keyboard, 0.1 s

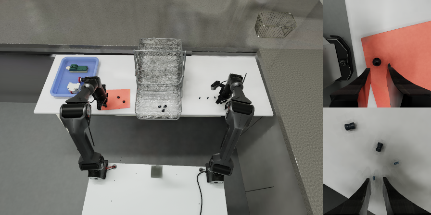R 376 950 566, -1 100 0, 74 0 67, 17. L -337 931 541, 0 100 4, 4 -4 100, 27. Camera 978, 0 88 48, 100 0 0

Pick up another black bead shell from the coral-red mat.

R> x1
